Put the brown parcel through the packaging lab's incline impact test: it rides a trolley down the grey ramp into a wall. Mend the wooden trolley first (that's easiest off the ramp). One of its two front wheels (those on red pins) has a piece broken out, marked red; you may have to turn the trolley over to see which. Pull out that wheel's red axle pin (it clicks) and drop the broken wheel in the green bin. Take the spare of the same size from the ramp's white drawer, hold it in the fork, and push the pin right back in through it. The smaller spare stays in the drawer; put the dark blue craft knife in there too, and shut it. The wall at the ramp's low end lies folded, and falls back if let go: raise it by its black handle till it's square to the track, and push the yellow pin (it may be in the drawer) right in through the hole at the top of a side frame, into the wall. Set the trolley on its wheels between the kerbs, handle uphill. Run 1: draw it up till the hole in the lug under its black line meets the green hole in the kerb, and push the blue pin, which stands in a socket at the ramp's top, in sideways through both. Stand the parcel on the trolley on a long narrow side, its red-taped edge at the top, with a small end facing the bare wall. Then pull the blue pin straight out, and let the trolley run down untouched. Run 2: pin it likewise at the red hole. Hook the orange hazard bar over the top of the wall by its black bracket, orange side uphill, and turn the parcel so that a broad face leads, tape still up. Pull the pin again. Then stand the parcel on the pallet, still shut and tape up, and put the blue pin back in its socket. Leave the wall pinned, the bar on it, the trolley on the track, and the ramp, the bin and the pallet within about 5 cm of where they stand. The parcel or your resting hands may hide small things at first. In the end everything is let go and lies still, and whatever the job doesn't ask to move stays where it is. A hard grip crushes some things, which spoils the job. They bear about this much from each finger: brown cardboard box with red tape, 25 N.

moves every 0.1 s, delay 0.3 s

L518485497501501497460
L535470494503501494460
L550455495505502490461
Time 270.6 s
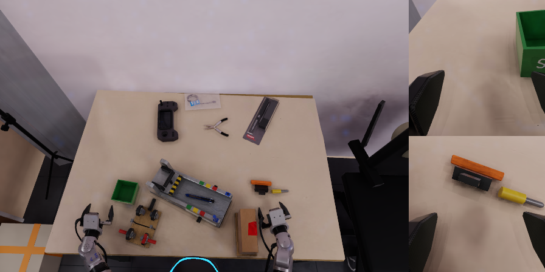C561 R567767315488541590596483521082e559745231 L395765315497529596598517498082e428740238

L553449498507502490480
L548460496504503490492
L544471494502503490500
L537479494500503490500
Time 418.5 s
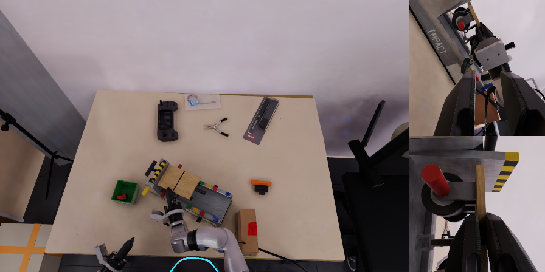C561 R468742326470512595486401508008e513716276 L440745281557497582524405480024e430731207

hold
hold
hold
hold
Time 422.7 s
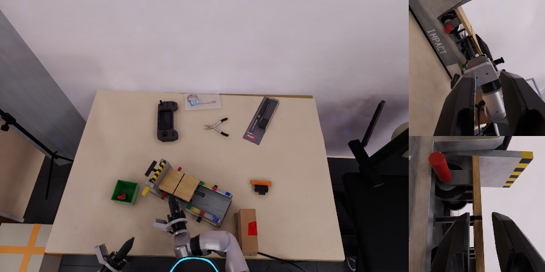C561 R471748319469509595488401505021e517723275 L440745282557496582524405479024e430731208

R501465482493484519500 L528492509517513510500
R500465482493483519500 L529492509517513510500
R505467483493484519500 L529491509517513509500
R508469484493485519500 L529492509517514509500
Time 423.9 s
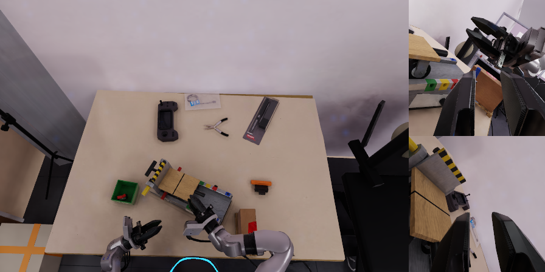C561 R491725312438503579533411530021e558707270 L466734292588477542524445420024e430742228

R535495498492497507500 L520495506512509507500
R536497498493498505500 L521495506513510507500
R533498498494498503500 L520495505512510507500
R532502496495499500500 L521496506513510507500
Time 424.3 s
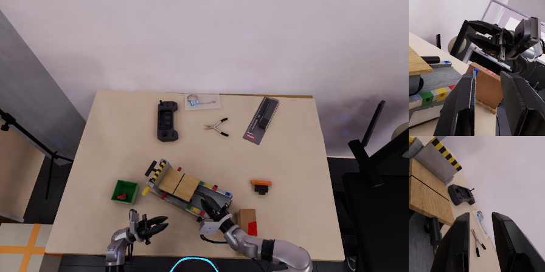C561 R503725312437506577540417539021e568703260 L471732294593477530519458411024e430743235

R534505494496499497500 L522495507514511508500
R529505494497500497500 L519496506512509507500
R528508491498499493500 L520496506512510507500
R530512488499500489500 L523494507514511508500
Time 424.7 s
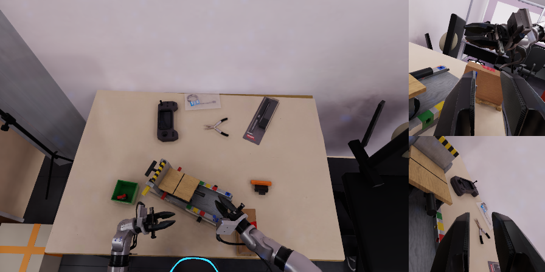C561 R515725311436511576541421545021e573699248 L478730297597480517511474404024e432743243

R523509490500500491500 L518495505511509506500
R521512488501500488500 L519497505512509507500
R524516485502500484500 L522495506514511508500e505486527
R532521480503501479500 L526492509519513509500e508481535
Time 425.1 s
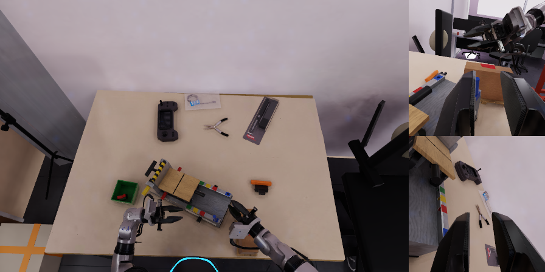C561 R526728307438518576533418547021e574696240 L485727299599486503502489401024e434741253

R531522478503500479500 L525495508518513510500
R520515486502500487500 L523497507518513510500
R509507493500500494500 L522498506518513510500
R502502498 L519500505519513511500
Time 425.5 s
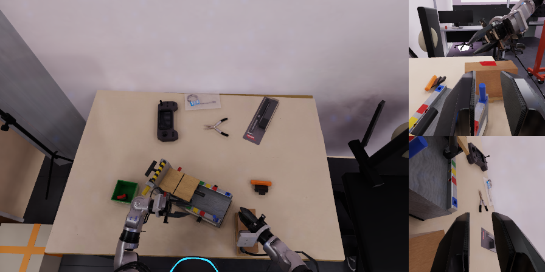C561 R535733302443529577516412544021e574693234 L492725302599495490490507401024e437736262

R502501499 L517500504519513511500e513476524
R502500500 L514501503520513511500e512474521
R503500500 L513502501519513511500
R502500500 L511502500519513509500
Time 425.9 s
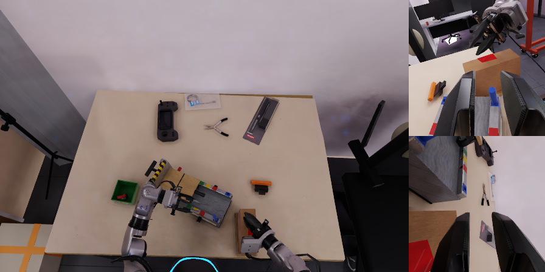C561 R538735299445533577507410544021e573691231 L499723303596508475473526407024e443731272

L510503499519513510500
L507505498519513510500
L506506497519513510500
L504506497519512509500
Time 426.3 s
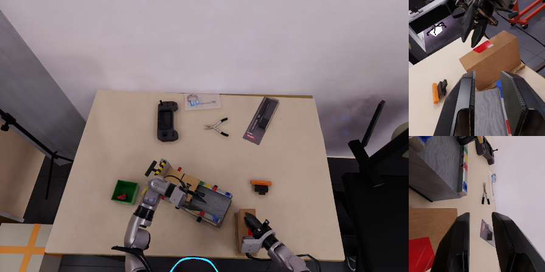C561 R539735299445533577507410544021e573691231 L503724304590527465456541420024e447722278

L503506497519512509500
L502506498519512509500
L503505498520512510500
L503505498520512510500
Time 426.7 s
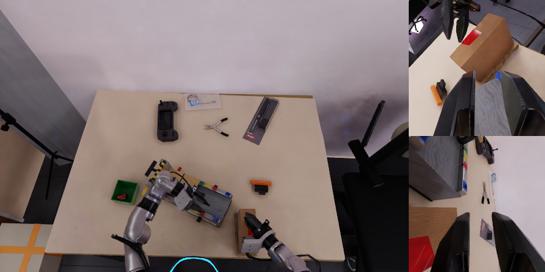C561 R539735299446533577507410544021e573691231 L505727302580544460440551438024e450713281

L503504499520512510500
L504504500521512510500
L503503501521512510500
L503503501521512510500
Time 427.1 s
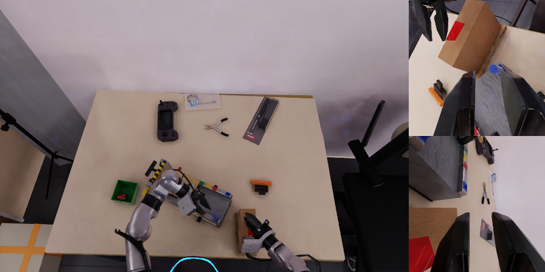C561 R539735299446533577507410544021e573691231 L506730301569560460427556459024e453708282

L504503500521512510500e507477500
L504503500521512510500e506475499
L501505500521512511500
L501506500520512510500
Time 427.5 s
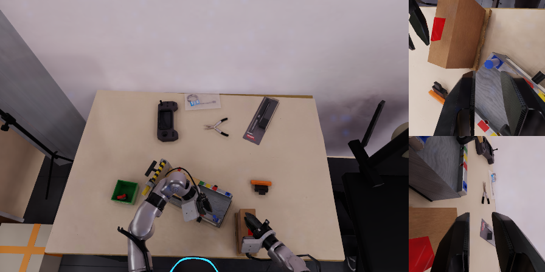C561 R539735299446533577507410544021e573691231 L507733300557575466418554483024e455704283

L502504501521512510500
L502503502521511510500
L502503503521511510500
L502502504521511510500
